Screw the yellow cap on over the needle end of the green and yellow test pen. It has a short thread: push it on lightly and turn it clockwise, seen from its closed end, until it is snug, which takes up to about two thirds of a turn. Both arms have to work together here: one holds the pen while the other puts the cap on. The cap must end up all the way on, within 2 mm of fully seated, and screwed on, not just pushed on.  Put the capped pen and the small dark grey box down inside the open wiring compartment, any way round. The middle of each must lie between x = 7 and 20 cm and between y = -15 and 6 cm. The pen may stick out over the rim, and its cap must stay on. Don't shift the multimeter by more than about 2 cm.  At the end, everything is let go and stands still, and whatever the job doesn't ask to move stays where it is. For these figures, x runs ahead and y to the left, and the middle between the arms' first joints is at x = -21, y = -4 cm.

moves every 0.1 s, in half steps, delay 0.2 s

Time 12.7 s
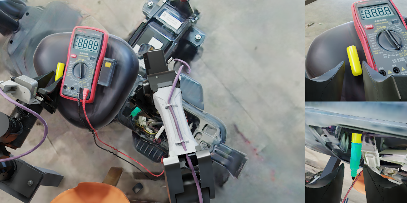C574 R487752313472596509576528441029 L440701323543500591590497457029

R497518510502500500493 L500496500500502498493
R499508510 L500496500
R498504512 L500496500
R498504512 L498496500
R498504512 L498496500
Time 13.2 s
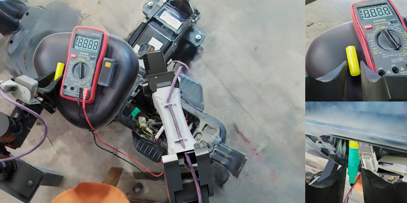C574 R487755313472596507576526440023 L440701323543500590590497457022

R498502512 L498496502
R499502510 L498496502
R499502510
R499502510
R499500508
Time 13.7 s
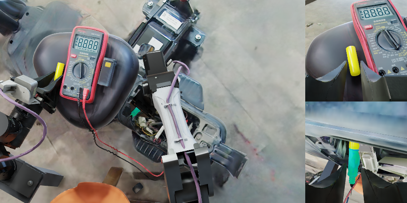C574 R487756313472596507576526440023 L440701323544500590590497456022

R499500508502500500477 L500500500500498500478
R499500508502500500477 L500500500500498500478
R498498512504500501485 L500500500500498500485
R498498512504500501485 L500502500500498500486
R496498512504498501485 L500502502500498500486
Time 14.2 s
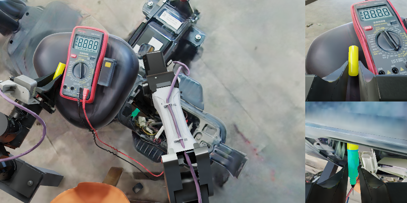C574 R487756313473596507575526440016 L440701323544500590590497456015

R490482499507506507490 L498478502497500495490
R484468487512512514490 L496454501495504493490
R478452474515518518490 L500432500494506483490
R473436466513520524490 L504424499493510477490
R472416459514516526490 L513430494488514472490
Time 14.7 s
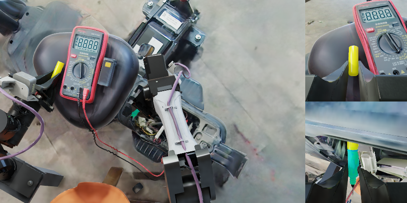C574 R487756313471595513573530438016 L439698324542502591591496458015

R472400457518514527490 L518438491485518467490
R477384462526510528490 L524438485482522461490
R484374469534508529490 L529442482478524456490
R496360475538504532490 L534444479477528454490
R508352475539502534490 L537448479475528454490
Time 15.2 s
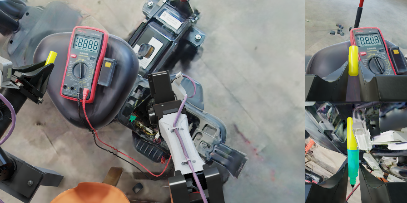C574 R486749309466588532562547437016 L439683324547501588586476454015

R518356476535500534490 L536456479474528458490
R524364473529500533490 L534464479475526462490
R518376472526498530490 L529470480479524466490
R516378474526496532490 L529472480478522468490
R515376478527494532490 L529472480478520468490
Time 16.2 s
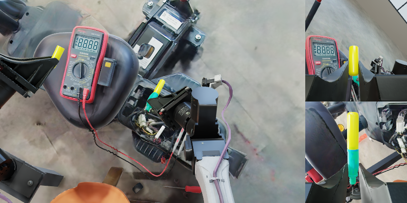C574 R500712311452555568539583460016 L448666319564494577552430451015

R510378485528490530490 L535478471480520469490
R510378485528490530490 L535480471480520471490
R512376486528490530490 L534482475480518471490
R512372486528490530490 L534484475480518471490
R513372484528488528490 L532486474480516471490
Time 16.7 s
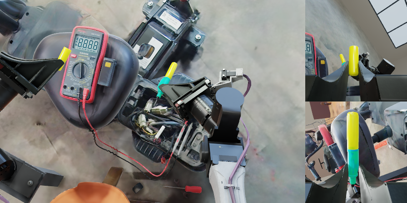C574 R507697316448535578525594475016 L453661316569488572532417455015

R510368485530488529490 L532490476478514470490
R510362487532488529490 L534496479476514470490
R506372487528488527490 L530506486475512476490
R502374488530490529490 L533512485472514473490
R497376493534490531490 L537510481470516469490
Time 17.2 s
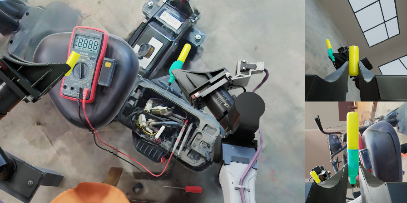C574 R514679319446510584510599495016 L459653310573477564507409460015

R492408489520490525490 L530522486475512480490
R483420489516492527490 L532526489473512480490
R473408490526494526490 L537518485472512473490
R467402491534496531490 L542512478470516469490
R456408493531496533490 L545518481466518469490
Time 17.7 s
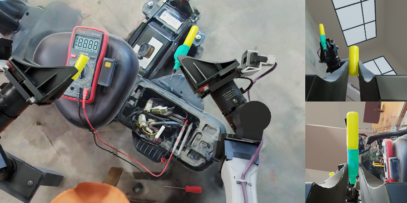C574 R515663321447483583495598517016 L465647306573468560483406471015

R456412497529498535490 L545520484466518469490
R458406498531500535490 L546520489466518469490
R462398496537502536490 L549526495466518471490
R466398495535502534490 L546524501468518471490
R479420495525502524490 L536530503474514482490
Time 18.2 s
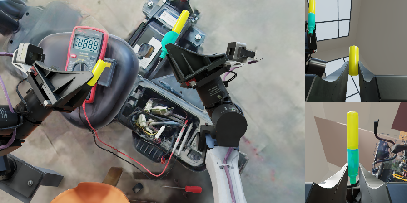C574 R508650322454453576477588541016 L475642301571457556455411490015

R481426491521502521490 L532526505478512485490
R482426487524502518490 L524514504480512483490
R478426485526500516490 L526514504482512483490
R478434485522498513490 L524508504486512486490
R482444485517498511490 L516500498490510488490
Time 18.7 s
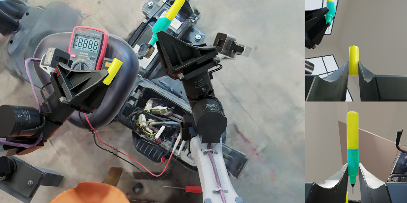C574 R504641323466435569466576555016 L482644303568454557441420505015

R484448483513496506490 L512494502493506493490
R485450480512496504490 L510492503497504495490
R483450477514494502490 L511492506
R481450477514494502490 L513496508
R481454479512494500490 L513496508
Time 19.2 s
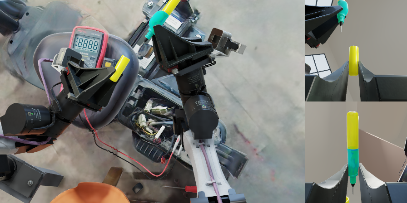C574 R503638324473430565463571560016 L485644304567453557436424512015

R481458479510492500490 L509500505
R483460477510492498490 L506502501
R483460477509492497490 L504504499
R483462475509492497490 L504504499
R483460475509492497490 L504504499
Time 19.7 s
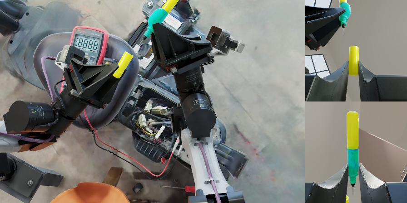C574 R503636325474428564462569562016 L486643305567453558436425512015

R485466478509494497490 L504504499
R489470480507494497490 L505504497
R492478483505496497490 L504504499
R494480485 L504504499
R496482485
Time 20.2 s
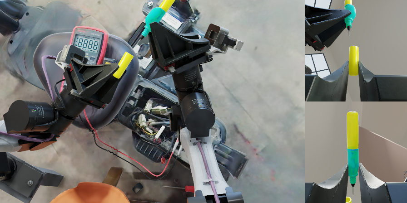C574 R501634324473426562461567563016 L486643305567453557436424513015

R498486490
R499494494
hold
hold
hold
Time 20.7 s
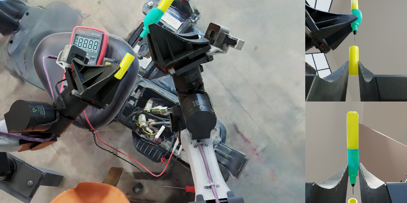C574 R501631322471425560461566564016 L487643305568453556436424513015

L494500497500502500504
L490502497500506500500
L492500499
L494496501
L498494502
L499490504
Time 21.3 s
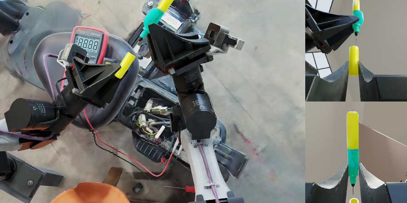C574 R501631322471425560461566564016 L487644305569454555437423514015

L499490504
L501492504
L502496502
L504496503
L502496502
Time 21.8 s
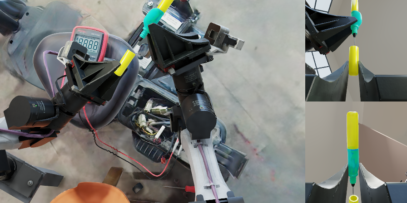C574 R501631322471425560461566564016 L487643306569453555437424515015

L500496502
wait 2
L500496502
L500496502
L501496504
L505498505
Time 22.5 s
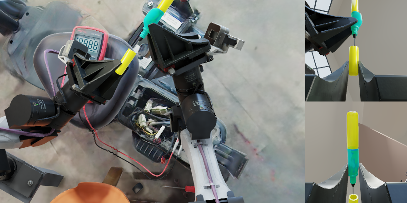C574 R501631322471425560461566564016 L487642306569453554437424515015

L507498507
L507498505
L505496507
L505496507
L505496507
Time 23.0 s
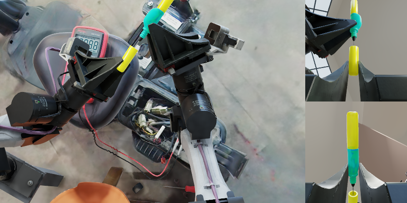C574 R501631322471425560461566564016 L488642308569453554437424515015

L505498505
L505498505
L505498505
L507498507
L507498507
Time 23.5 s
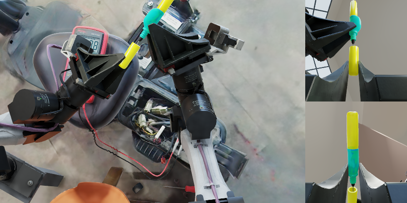C574 R501632322471426560461567564016 L489641309569453554437424515015

L505498505
hold
hold
hold
hold
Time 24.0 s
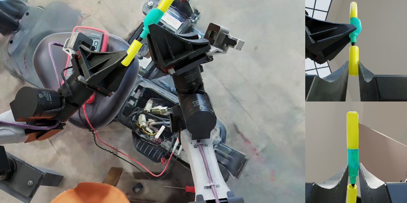C574 R501632322471426560461567563016 L490640310569453554437424515015

L503500507
L508500511
L512498514
L512496512
L512492512
L512490514
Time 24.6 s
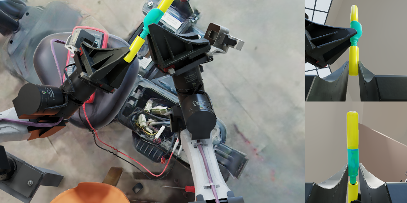C574 R501632322471426560461567563016 L492640312569453555437424515015

R500500502495504495490 L507494509510494512500
R496502499490506486490 L503496507521488523500
R490500497489506478490 L499496504529484533500
R486494488494506475490 L494490497537482536500
R482492483494506471490 L491486493541482536500
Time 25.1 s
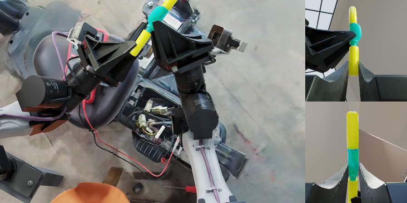C574 R503633324474430567463571560016 L494640315572457555443419511015

R482494483495506469490 L493488493541480536500
R484496485495504469490 L493490495543480537500
R486498488495504469490 L493492495543480539500
R485500490493504469490 L494494497540480540500
R487498490492506471490 L495492495541480538500
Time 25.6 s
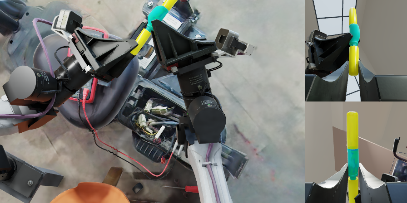C574 R502632324470441575476581553016 L493639315576464553464407489015

R488496488494506471490 L495490493543480539500
R487496490494506471490 L493490493543478539500
R487496490495504469490 L493490493543478537500
R488490488497504469490 L490486497543476535500
R485486490497504469490 L491482495541476535500
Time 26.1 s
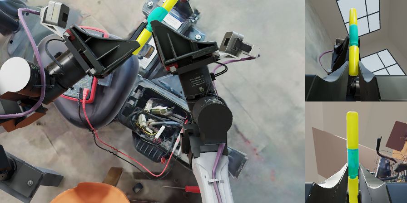C574 R502634324467456584490590543016 L493639315580474555492406466015

R483480489499502469490 L489476494541474535500
R481474489500502470490 L487472494544474533500
R481474489499502469490 L486472496544474533500
R481478493499502469490 L486474498544474533500
R482478495498502471490 L488476500541474535500
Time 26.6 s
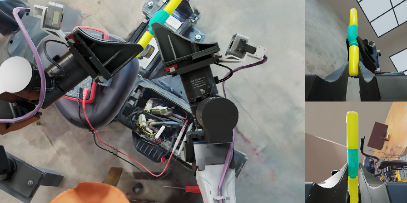C574 R502635324467471590506594532016 L494640314579483559521417448015

R484482498496504471490 L490478502541474535500
R486486500496506471490 L491482503541474535500
R488486500496506471490 L491482505539474536500
R486486500494506471490 L491484505539472536500
R488486502494506473490 L491482505539474536500
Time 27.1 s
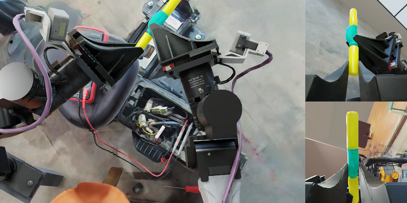C574 R502635323468485593521595523016 L494639313576488564545440435015

R488486502494506473490 L491482505539474536500
R487486504494506473490 L489484504539474536500
R487490506494506473490 L489488504539472538500
R486494510492504473490 L487494504538470540500
R486502514490504474490 L487498508538468542500
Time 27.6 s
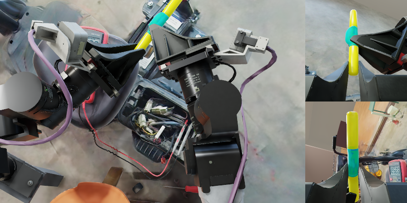C574 R502633322472499596535593511016 L495637312571489569564468430015

R485506518490504474490 L484504510538468544500
R487506518490506474490 L484504510538468544500
R487502518490506474490 L484502510538470544500
R487502516490506474490 L485500508538470544500
R489502517490506474490 L485502506538470546500
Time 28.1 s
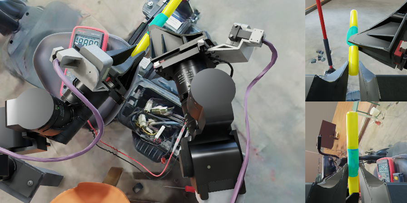C574 R501633321478512597549587500016 L495636311564489576576499435015

R489506517488506474490 L485504504537470548500
R491506517487506476490 L485506504537470550500
R491506519487506476490 L485506504537470550500
R493508519493504481490 L485508504526476540500
R493510519498502486490 L485512506516482531500
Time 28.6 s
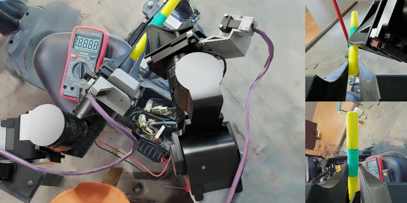C574 R501633321486525596560579489016 L495636310556485581581529449015

R495512518500502490490 L487512504509488520500
R498510516499500492490 L491510503504492513500
R498510516499500492490 L491510503502492510500
R498510516499500492490 L491510503503492509500
R500510514499500494490 L494510501503494509500
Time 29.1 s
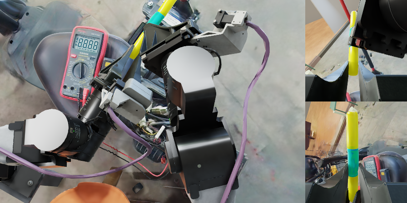C574 R499633321487527596563577487016 L494635310553484583580543457015

R506510511 L498508500501496506500
R509510509 L500508500
R509508507 L500506500
R507506507
R505506505
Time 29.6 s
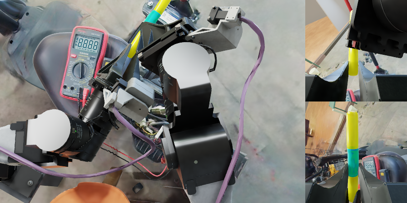C574 R498633322486527595565575488016 L493636311551485585580546460015

R505504505
R505504505
R505504505
R506504503
R506504503
R506504503
R506504503
R506502503
R506502503
R506502501
R506500501
R506500501
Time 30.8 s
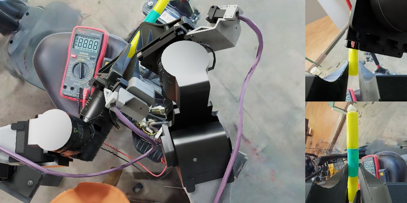C574 R498634323486528595565575488016 L493637312550486585580546461015

R506500501
R504500501
R504500501
R504500501
R504500501
R504500501
R504500501
R504500501 L500498498500502498533
L499498496500502498533
R494500497 L495498491500502498521
R475498492501490504490 L490494486
R471494492501488504490 L478494470
R475488488501488504490 L466494458499498494500
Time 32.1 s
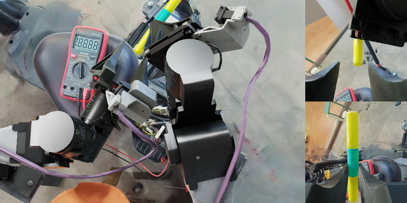C574 R502635325493529596566573483016 L493638311551486585578548460048

R483512479495488507490 L452504467494502501539
R490540472487488508490 L446516484488506510539
R501560468480490509490 L446518494484510510521
R507560469480490513490 L458516496479514503500
R515556468482492513490 L472520498477518503500
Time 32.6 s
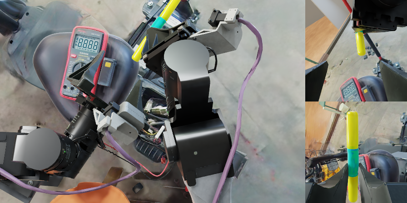C574 R500643323489535593567572481016 L486642304555494583571556457086

R517554468482494513490 L484520500476518500500
R511556467482492513490 L493518507476520500500
R507560469482492515490 L496510514476520498500
R504558470482492515490 L498500514476520496500
R500560472480494515490 L499498510476520498500
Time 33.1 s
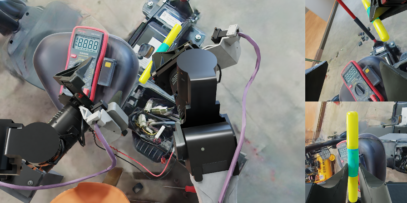C574 R503660318483550585565570471016 L479652304562515577554562444087

R494560471480494513490 L499500510476522500500
R492556471480494513490 L500498510478520501500
R488558472480494513490 L502500510478522501500
R484560473478494515490 L503500509477522503500
R482562473478494513490 L503504509479522503500
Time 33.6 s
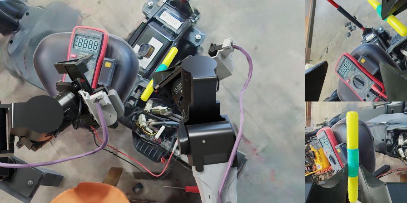C574 R503677314477563574563568462016 L476660308567534566539560430087

R478566474476496513490 L507504509481522505500
R473576476474496512490 L509510509482524509500
R471580479472496512490 L510510512482524509500
R466590481470494514490 L510516512482524511500
R461596480468492513490 L510516514482524513500
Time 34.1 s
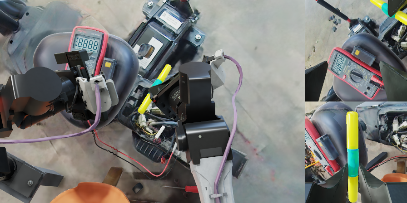C574 R500689309472572564561565454016 L472667311568551553524552418087

R461594480470494514490 L512514514484524512500
R460590484472494512490 L512512516484524510500
R459590488472494512490 L510514516484524512500
R461586490472494512490 L509512518486524510500
R461590492470494512490 L511514518486524510500
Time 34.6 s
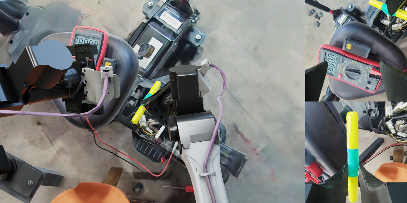C574 R495706306466580549560559445016 L470676314563568536506542410087

R462590494472494512490 L509516520486524512500
R462582496474496512490 L511512520488522510500
R470554498482498509490 L513502518493516503500
R472542500484498510490 L514498516494514501500
R473534504489498508490 L512496516494512501500
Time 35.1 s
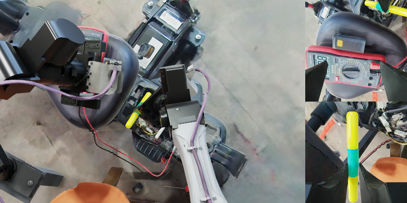C574 R490724305461586533560551438016 L468683316556581520489531405087

R475534506489498508490 L513498520496510501500
R476526511493498509490 L513498520496510499500
R478512515495500507490 L511496518496508499500
R478506515497500508490 L512492516496506497500
R478506515497500508490 L512492516
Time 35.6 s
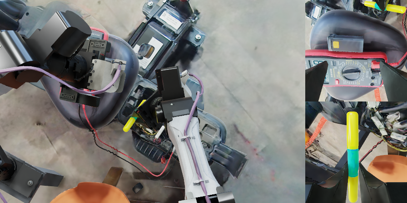C574 R487733304459588524560546434016 L467686317552585511480525405087

R480508511497500508490 L511494518499504496500
R480510511497500508490 L509496518498504498500
R480508511497500506490 L512496516496502499500
R482502511497500506490 L514492516
R484496512499500506490 L514488516501500494500
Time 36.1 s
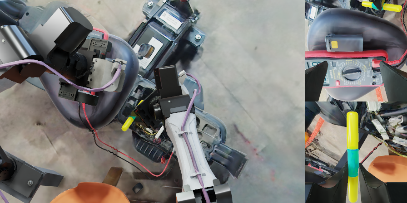C574 R486736305458588522559545433016 L467688318550586508476522405087

R486492510 L512486514501500492500
R489492508 L512486514501498494500
R489494508 L512486514501498494500
R489494508 L510490512
R489496504 L507496507
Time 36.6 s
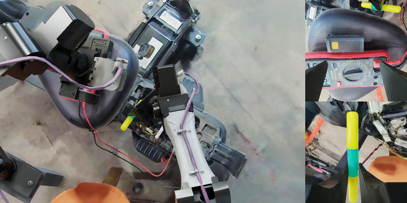C574 R485736306457588522559545434016 L467687319550586507475522406087

R492500501 L506498503
R496500499 L504498503
hold
hold
hold
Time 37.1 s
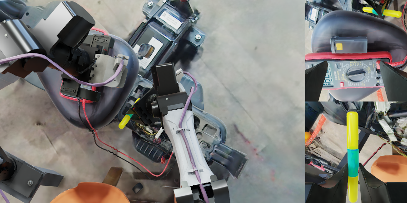C574 R484736306455587522558547433016 L468686320551586507476522406087

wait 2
R500524502490500500490 L506510503
R497546504478498499490 L511518508500502500500
R497564506472498500490 L513528506
R497568508474496498490 L512538504497502504500
R499540508486498500490 L505536497495502505500
R504526515494496497490 L501540492495502507500
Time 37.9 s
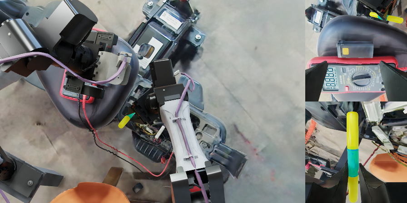C574 R483743307456589509559536428016 L471686322554584509476525406087

R509520520499492496490 L501540492495504507500
R509518520501492494490 L500538490495502507500
R513526520505490493490 L501540490495502509500
R515526520507492491490 L501538490495502507500
R517524523510492489490 L501538492495502507500
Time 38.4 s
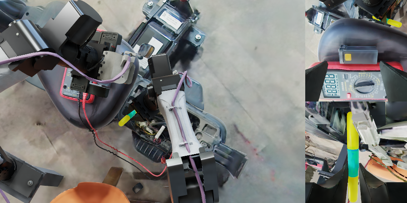C574 R483749308458591501561529426016 L473689323554584509476526406087

R515524520509492491490 L498536490495502509500
R517522523509494491490 L498534490495502507500
R517522523510494489490 L500536488495502507500
R517524525512494490490 L500536488495502507500
R517524525512494490490 L502538488495502507500
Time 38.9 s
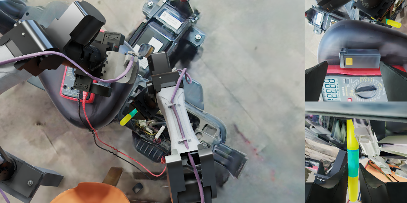C574 R484751310460592500564528428016 L474691324554584509476525406087

R515520520509494491490 L502538488495502507500
R511516518509496493490 L502538488495502507500
R510512516507498495490 L500536488495502507500
R510512514507498495490 L500536488495502507500
R510510514507498495490 L500536488495502507500
